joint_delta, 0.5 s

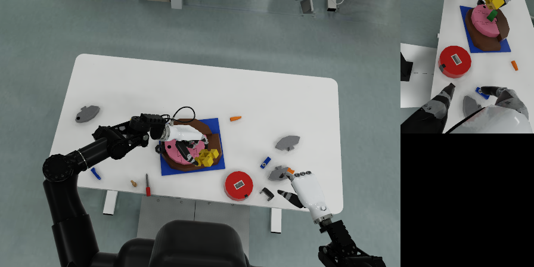R joints 59 -96 -23 120 -83 -44 15, 298 -282 177, 27 64 -72, 94 -1 34, 37, tips 15 123 189, 17 179 205, -4 127 155, -24 136 149, -45 144 144. L joints -88 25 4 -75 52 -31 -3, 372 -9 158, -58 -61 -54, 81 -43 -39, 63, tips 3 93 201, 2 186 214, 23 124 157, 41 135 149, 59 146 140. Camera 66 -23 1223, 34 1 -94, 9 -100 2

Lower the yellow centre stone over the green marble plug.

R500500500500500500500504t499501500i500500500 L422521582460835607489457i500500500
